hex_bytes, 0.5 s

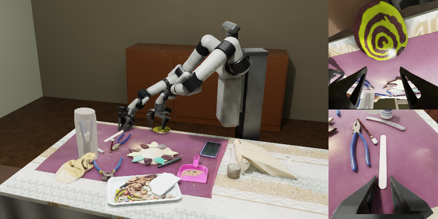R -246 808 1867, -37 67 -65, -87 0 49, 34. L -41 775 1841, -14 97 -18, 84 1 -54, 80. Camera 820, 0 34 94, 100 0 0

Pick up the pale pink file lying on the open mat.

7F77E98078048167F7D288008008008008008001D2
